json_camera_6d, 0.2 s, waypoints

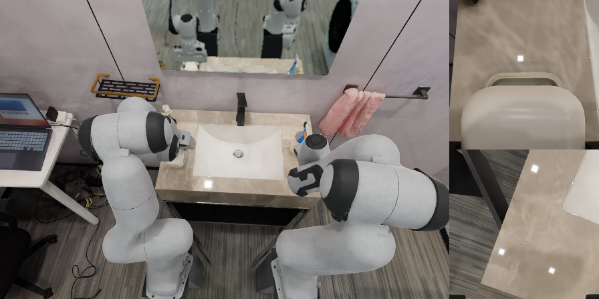R 354 105 1094, 17 47 87, -32 -80 50, 74. L -237 -8 1250, 1 35 94, 100 7 -4, 75. Camera 1136, -1 -52 -85
{"right": {"position": [0.354, 0.105, 1.094], "rotation": [-0.932, 0.362, -0.010, -0.318, -0.805, 0.501], "gripper": 0.074}, "left": {"position": [-0.237, -0.008, 1.250], "rotation": [0.078, -0.935, 0.346, 0.997, 0.069, -0.040], "gripper": 0.075}}

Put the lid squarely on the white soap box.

{"right": {"position": [0.354, 0.106, 1.094], "rotation": [-0.932, 0.362, -0.010, -0.318, -0.805, 0.501], "gripper": 0.074}, "left": {"position": [-0.235, -0.019, 1.266], "rotation": [0.076, -0.934, 0.348, 0.997, 0.067, -0.038], "gripper": 0.071}}
